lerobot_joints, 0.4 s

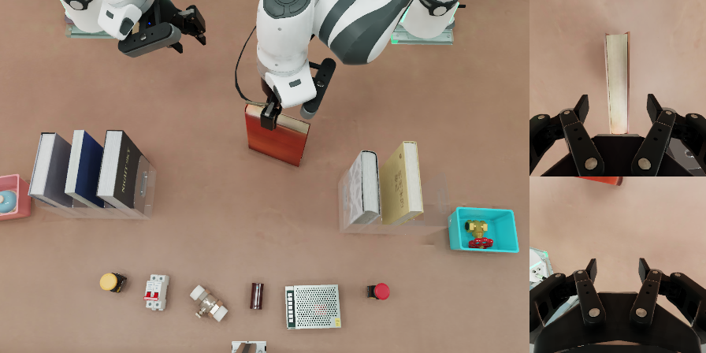R joints 30 -17 12 -137 31 127 18, 313 -140 304, -11 38 -92, 7 -92 -39, 59. L joints -41 19 -5 -97 1 116 -115, 455 59 256, 1 0 -100, 93 -38 0, 74. Camera 868 37 1045, -31 -1 -95, -2 100 0
{"right_j1.pos": 29.8, "right_j2.pos": -16.7, "right_j3.pos": 11.7, "right_j4.pos": -137.2, "right_j5.pos": 31.3, "right_j6.pos": 126.6, "right_j7.pos": 17.8, "right_grip.pos": 67, "left_j1.pos": -40.9, "left_j2.pos": 19.0, "left_j3.pos": -4.6, "left_j4.pos": -96.7, "left_j5.pos": 0.7, "left_j6.pos": 116.4, "left_j7.pos": -114.8, "left_grip.pos": 84}

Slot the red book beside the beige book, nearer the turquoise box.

{"right_j1.pos": 29.8, "right_j2.pos": -16.7, "right_j3.pos": 11.7, "right_j4.pos": -137.2, "right_j5.pos": 31.3, "right_j6.pos": 126.6, "right_j7.pos": 17.8, "right_grip.pos": 67, "left_j1.pos": -41.1, "left_j2.pos": 20.6, "left_j3.pos": -4.5, "left_j4.pos": -98.1, "left_j5.pos": 0.9, "left_j6.pos": 119.0, "left_j7.pos": -115.4, "left_grip.pos": 84}
